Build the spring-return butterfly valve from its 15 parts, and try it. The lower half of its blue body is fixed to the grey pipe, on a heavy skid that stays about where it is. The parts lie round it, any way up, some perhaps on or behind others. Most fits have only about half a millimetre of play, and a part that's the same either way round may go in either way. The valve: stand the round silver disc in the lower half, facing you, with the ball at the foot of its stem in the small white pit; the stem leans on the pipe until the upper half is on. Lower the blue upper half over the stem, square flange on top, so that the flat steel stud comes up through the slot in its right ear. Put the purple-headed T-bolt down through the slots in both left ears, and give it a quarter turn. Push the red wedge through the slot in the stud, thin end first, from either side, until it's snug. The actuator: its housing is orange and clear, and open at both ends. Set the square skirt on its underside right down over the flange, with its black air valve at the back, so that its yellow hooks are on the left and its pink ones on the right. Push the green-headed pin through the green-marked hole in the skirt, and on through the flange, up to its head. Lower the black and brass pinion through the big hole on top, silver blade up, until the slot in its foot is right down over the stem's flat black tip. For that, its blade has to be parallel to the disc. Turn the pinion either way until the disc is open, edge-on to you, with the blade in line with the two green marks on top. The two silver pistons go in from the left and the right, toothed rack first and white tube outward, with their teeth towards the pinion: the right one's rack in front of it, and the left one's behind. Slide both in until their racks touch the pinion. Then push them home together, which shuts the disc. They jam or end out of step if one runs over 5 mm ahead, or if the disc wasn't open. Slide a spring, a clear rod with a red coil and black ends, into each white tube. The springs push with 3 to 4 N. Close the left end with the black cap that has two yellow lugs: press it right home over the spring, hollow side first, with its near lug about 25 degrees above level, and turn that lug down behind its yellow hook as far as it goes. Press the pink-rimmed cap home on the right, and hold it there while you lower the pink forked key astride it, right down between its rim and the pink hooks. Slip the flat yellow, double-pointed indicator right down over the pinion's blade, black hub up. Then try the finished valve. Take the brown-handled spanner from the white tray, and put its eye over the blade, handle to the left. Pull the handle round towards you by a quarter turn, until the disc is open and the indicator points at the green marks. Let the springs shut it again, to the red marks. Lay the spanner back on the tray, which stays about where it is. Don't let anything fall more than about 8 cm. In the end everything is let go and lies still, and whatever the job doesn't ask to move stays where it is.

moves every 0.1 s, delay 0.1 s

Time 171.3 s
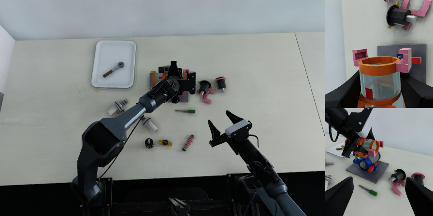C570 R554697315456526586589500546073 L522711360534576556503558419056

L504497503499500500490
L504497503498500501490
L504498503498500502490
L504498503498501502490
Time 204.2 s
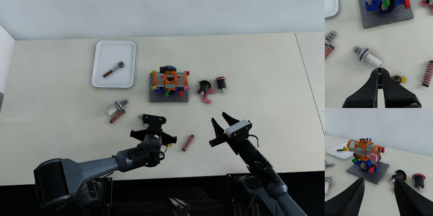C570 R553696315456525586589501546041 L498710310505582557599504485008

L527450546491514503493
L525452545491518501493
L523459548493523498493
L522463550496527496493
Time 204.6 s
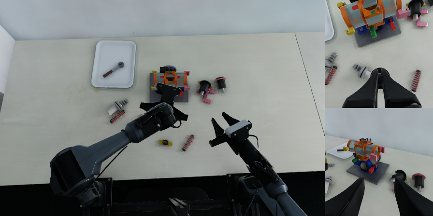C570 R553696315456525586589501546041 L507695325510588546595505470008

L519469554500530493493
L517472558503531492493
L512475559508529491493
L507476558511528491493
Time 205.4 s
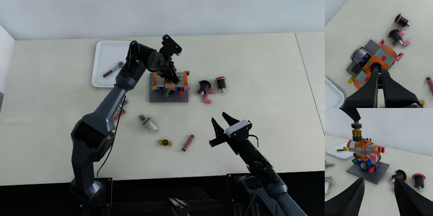C570 R553696315456525586589501546041 L512685358544583534563498422008

L504498509505501496493
L502495506504499497493
L501491506504499497493
L501490506504499497493
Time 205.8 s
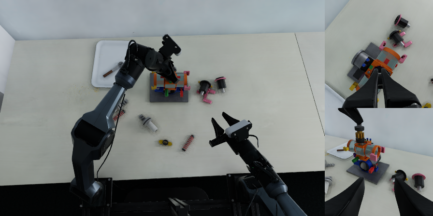C570 R553696315456525586589501546041 L513687360546582534560499420008

L501489506504498497493
L501489505504498497493
L501490504503498497493
L500492502502499498493
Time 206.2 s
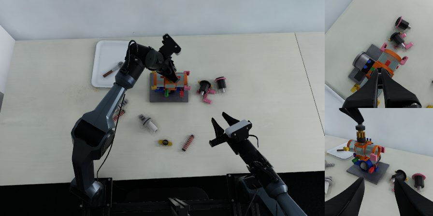C570 R553696315456525586589501546041 L513687361547581535561500420008

L499493501
L499495500
L500497500
hold
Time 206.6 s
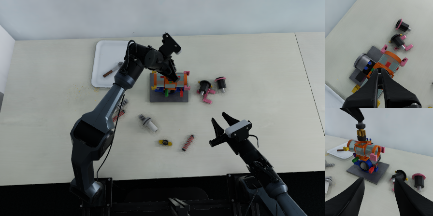C570 R553696315456525586589501546041 L513685361548580537561500421008

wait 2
L501501500
L502503499
L503505499501500499493
L502507499
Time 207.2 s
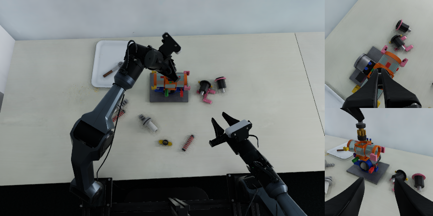C570 R553696315456525586589501546041 L513685361548580537561500421008

L502507499
L502507498
L502507498
L502507499
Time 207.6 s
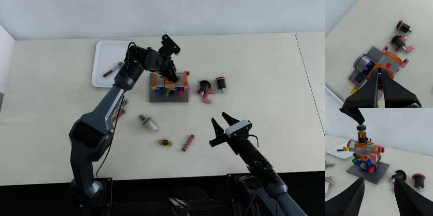C570 R553696315456525586589501546041 L513687362548579538562500422008

L502505499
L502503498
L501503498
L501503498
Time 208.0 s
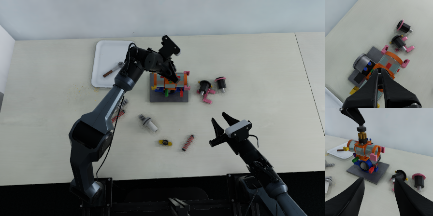C570 R553696315456525586589501546041 L513688362548579538562500422008

L501502498
L501500499
hold
hold
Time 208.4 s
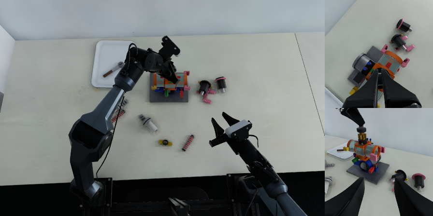C570 R553696315456525586589501546041 L513689361548579538562500421008

L501501500
L500502501
L499504501
L499505501500499499493
L499507501
L499508502
L499507502
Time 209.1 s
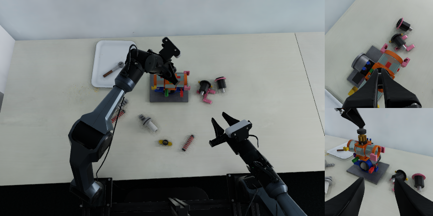C570 R553696315456525586589501546041 L514691361548579538561500421008

L499507501
L499508501499499500493
L498507501
L498508501
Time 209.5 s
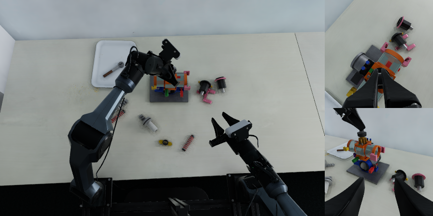C570 R553696315456525586589501546041 L513693361548579538562500421008

L498510501
L499509501
L498509501
L498510501
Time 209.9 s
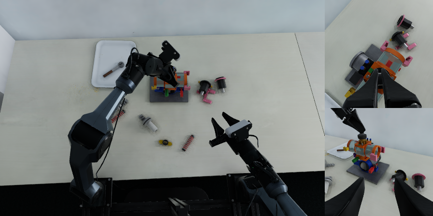C570 R553696315456525586589501546041 L513695361548579538562500421008

L498509501
L498509501499500501493
L498509501
L498509501
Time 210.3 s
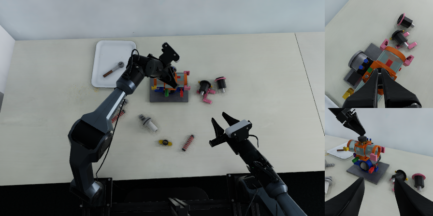C570 R553696315456525586589501546041 L514697361548579537561500421008

L498512501
L498513500
L498514500
L498514500498499501493
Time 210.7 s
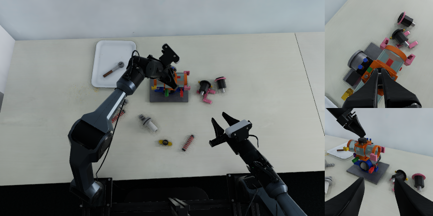C570 R553696315456525586589501546041 L513699361548579537561500421008

L498513500497500501493
L498514499497500501493
L497516499497500502493
L497519499496499502493
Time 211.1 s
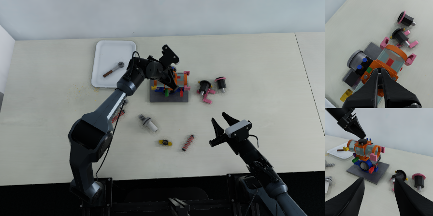C570 R553696315456525586589501546041 L514700361549579538561500421008

L497517499496499502493
L497516498496499502493
L497514498496500502493
L497513498496500502493
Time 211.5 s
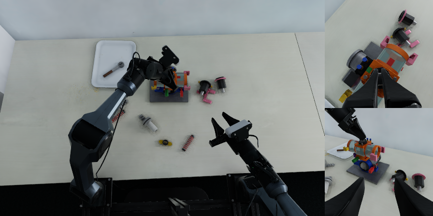C570 R553696315456525586589501546041 L513701361548579538561500421008

L497513498496500502493
L497513498496500502493
L497511498497500501493
L497509498497500501493
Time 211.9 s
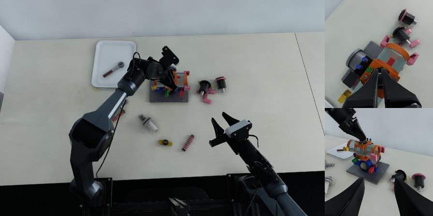C570 R553696315456525586589501546041 L513702361548579537561500421008

L497508497
L497508497
L498508497
L498507497
L499507497
L499506498
L499505499
L499505499
L499505499
L499505499
L501499501501492500493
L503494503502484498493
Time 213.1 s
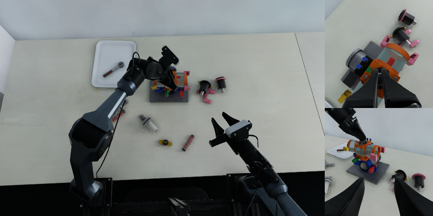C570 R553696315456525586589501546041 L513702361548579537562499421008

L501495503502478499493
L500496502501476499493
L500496502501476499493
L500495502501476499493
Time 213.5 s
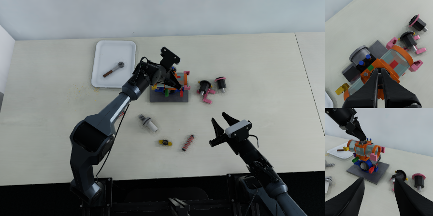C570 R553696315456525586589501546041 L513702362539579547578500437008

L500496501501476499493
L500496501501477499493
L500496502501477498493
L501495502501476498493
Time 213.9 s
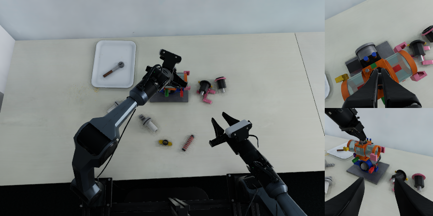C570 R553696315456525586589501546041 L513702362525579556591500459008

L501495502501476498493
L501495502501476499493
L501495502501476499493
L500495501501476498493
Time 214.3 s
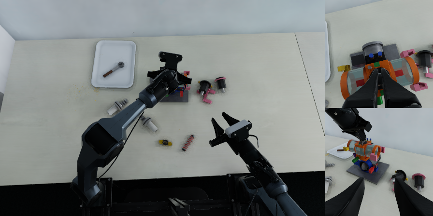C570 R553696315456525586589501546041 L512702362509579560599500485008

L501495501501484498493
L502495501502492499493
L503495501502497499493
L503495501
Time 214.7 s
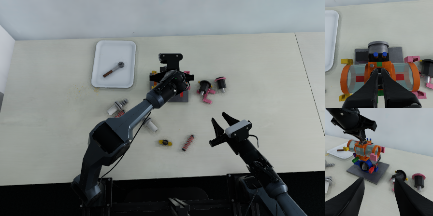C570 R553696315456525586589501546041 L512702362499579561600500501008

L503495501
L503495501
L503495501
L503496501
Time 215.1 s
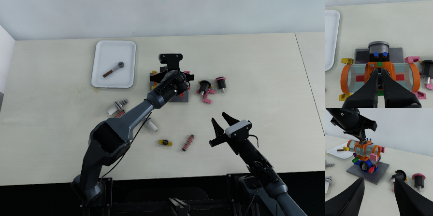C570 R553696315456525586589501546041 L512702362498579562600500502008

L503496501
L503496501
L502496501
L502496501
L502497501
L501497501
L501497501
L501497500
L501497500
L501498500
L501498500
L500498500
L501498500
L501498500
L501498500
hold
L501498500
L500499500500500500518
L500500500500500500518
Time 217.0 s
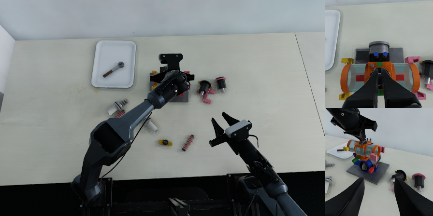C570 R553696315456525586589501546041 L512702362498579562600500503010

L500496497500500500513
L499493495
L497480485
L495466475
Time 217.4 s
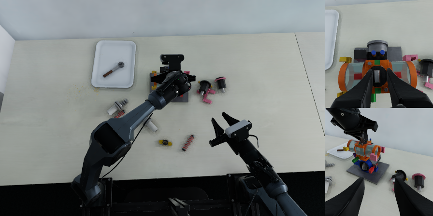C570 R553696315456525586589501546041 L513702361498579562600501502025

L495471480
L495484489
L495495497
L495498500
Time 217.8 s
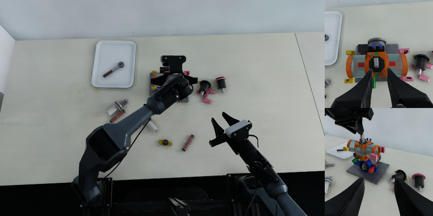C570 R553696315456525586589501546041 L513694355499578562600500501025

L495498500
L495498500
L496498500
L497498501
L497499501
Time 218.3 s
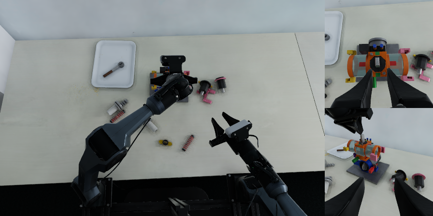C570 R553696315456525586589501546041 L513694355498579562600501502025

L498500501
hold
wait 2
L500507498499499496526
L499514496499499492526
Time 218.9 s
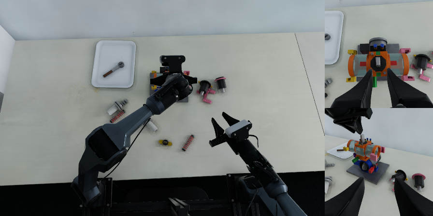C570 R553696315456525586589501546041 L512694354498579562600500502031

L500526489498498485514
L502534482498498479500
L497543470495495472500
L492547462493493468500
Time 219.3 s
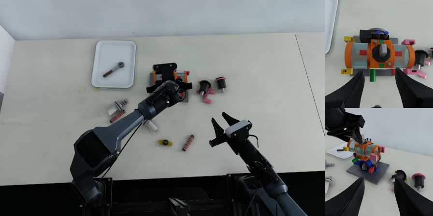C570 R553696315456525586589501546041 L510703349508580560599485506051

L482547455490489466500
L476544451489487467500
L470538448488485468500
L468534446487485469500
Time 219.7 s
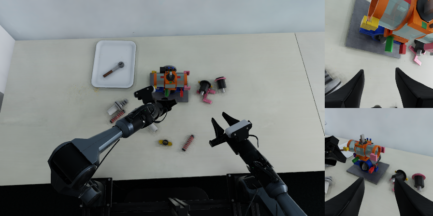C570 R553696315456525586589501546041 L502719333528579554586454523051

L469527448488486472500
L472522450489487475500
L479516458490488479500
L485514465491490482500
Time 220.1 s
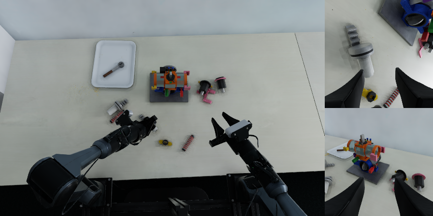C570 R553696315456525586589501546041 L490729314542576550564437544051

L496511482495494488500
L505509496499498493500
L507505502
L505505501
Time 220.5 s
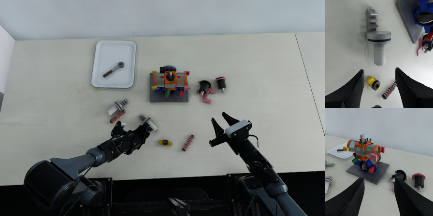C570 R553696315456525586589501546041 L488732308548573549551432552051

L502504500
L502504499
L502504498
L502504498
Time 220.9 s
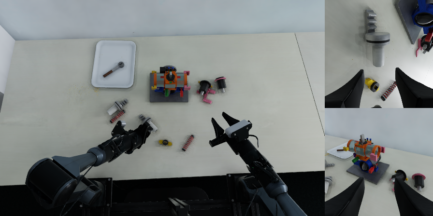C570 R553696315456525586589501546041 L489732309548572550550431552051

L502503499
L501502498
L501501499
hold
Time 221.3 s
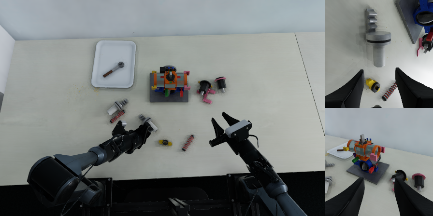C570 R553696315456525586589501546041 L489733309548572550551431551051

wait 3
L506508504
L511514508500501501500
L513513511
L513509514
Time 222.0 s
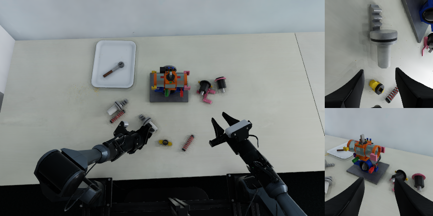C570 R553696315456525586589501546041 L490737309547574548553433552051

L512506513
L510505512
L509504511
L508503510
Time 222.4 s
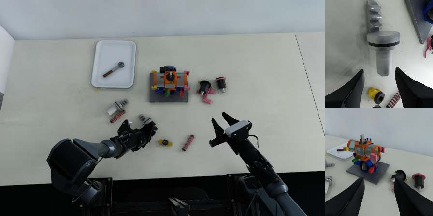C570 R553696315456525586589501546041 L493741312547574548553433552051

L507502509
L507502508
L507503508
L505504506
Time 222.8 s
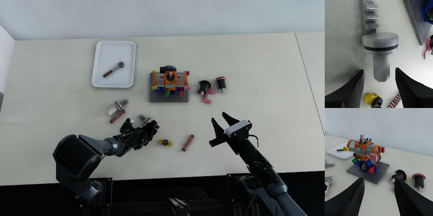C570 R553696315456525586589501546041 L495742314548573549552431551051

L502504504
L500504502
L499504501
L498504501
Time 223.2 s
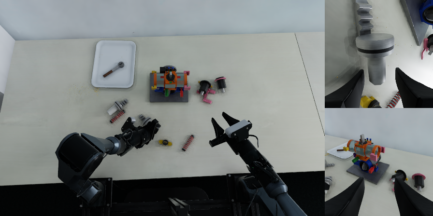C570 R553696315456525586589501546041 L497742315549572550551430550051

L498504500
L498504500
L498504500
L498504500
L497504499
L497504499
L497504499499500502460
L497504499499500502460
L499500500500500501464
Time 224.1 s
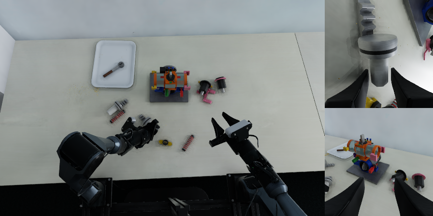C570 R553696315456525586589501546041 L496743315548573548553432551031

L500497502501499499476
L500497502501499499476
L501497501501500499476
L501497501
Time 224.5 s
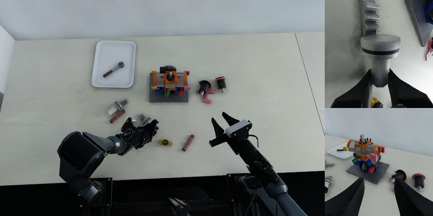C570 R553696315456525586589501546041 L496743315548573548553432551025

L501498501
L501498501
L501498501
L501498501
L501498501
L501498501
L501498501
L501498500
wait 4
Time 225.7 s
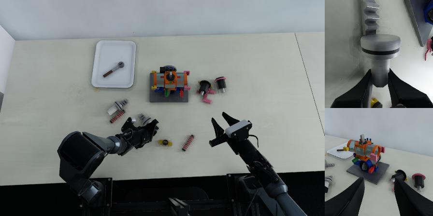C570 R553696315456525586589501546041 L496743315548573549553432551025

L500488500
L500477500
L494472503504505506490
L487473508509509513490
L480476513516517521490
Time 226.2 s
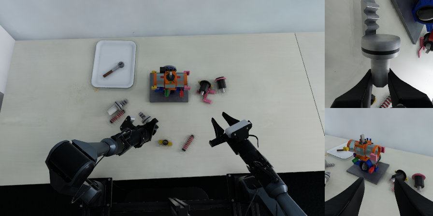C570 R553696315456525586589501546041 L495736315548572549556431547025

L475478516521522527490
L471480515522525530490
L470479514521526532490
L469479513520526532490
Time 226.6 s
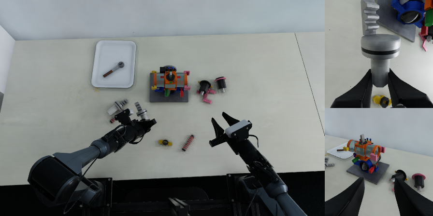C570 R553696315456525586589501546041 L487729319540574554581444517025

L468478512519527533490
L467478510518527534490
L466477508516528534490
L467478508514528534490
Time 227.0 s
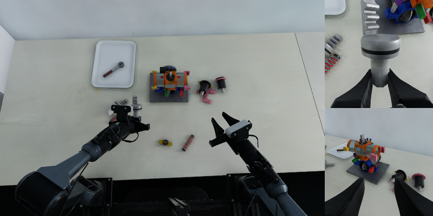C570 R553696315456525586589501546041 L477722321530575559595478479025

L469478508512528534490
L473480515511527534490
L477482522511526535490
L483486535511526536490
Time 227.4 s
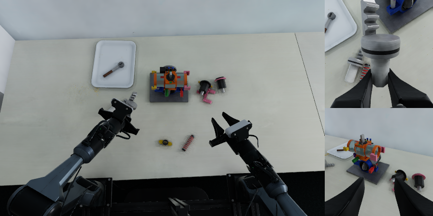C570 R553696315456525586589501546041 L467716324520577560584518449025

L487489545511526536490
L493495554510526536490
L496499558509526536490
L500502557509524534490
